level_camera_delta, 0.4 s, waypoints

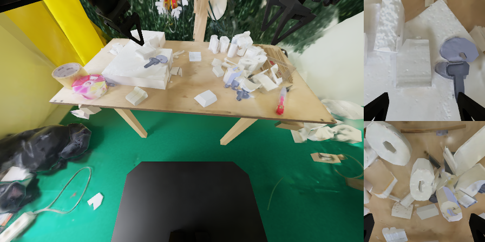R 276 139 398, -11 99 1, -11 -1 -99, 99. L -165 161 427, 29 91 30, 72 0 -69, 72. Base. Camera 277, 0 87 50, 100 0 0

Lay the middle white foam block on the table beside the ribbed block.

R500500500500500500500 L493499507500499500499 B500500500
